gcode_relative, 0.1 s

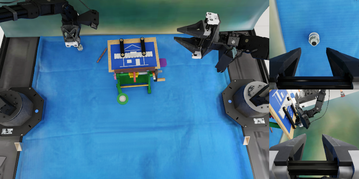R 174 -161 260, 13 99 5, 25 -8 96, 29. L 308 241 68, 0 1 -100, -100 -3 0, 47. Camera -207 3 771, 36 -1 -93, -3 -100 0

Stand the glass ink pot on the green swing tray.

T1 G91 G1 X-5.4 Y-1.9 Z-8.8 A-1.4 B-0.2 C0.8 S30.2
T2 G91 G1 X0.0 Y0.0 Z0.0 A0.0 B0.0 C0.0 S45.8
